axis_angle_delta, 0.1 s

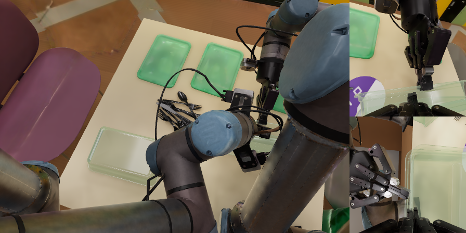R 341 -259 148, -92 21 -34, 33 -8 -94, 3. L 319 -219 155, 36 -48 -80, -40 -86 33, 0. Camera 67 -5 769, 42 -1 -91, -1 -100 0

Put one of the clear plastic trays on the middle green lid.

right position: 2.2 -0.5 0.6; rotation: 0.34 0.83 -0.44 0.1; gripper: 0.0
left position: 0.0 0.1 -0.1; rotation: 0.97 -0.03 0.25 0.2
